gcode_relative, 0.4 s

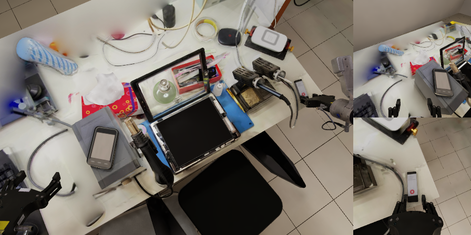R 409 -738 29, 50 -14 -85, -18 -98 5, 38. L 405 72 242, 66 -26 -71, -36 -93 0, 68. Camera 325 -200 756, 22 -11 -97, -32 -95 3

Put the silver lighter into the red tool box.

T1 G91 G1 X-0.5 Y-0.2 Z-4.8 A0.0 B0.0 C0.0 S38.0
T2 G91 G1 X0.0 Y0.0 Z0.0 A0.0 B0.0 C0.0 S69.4
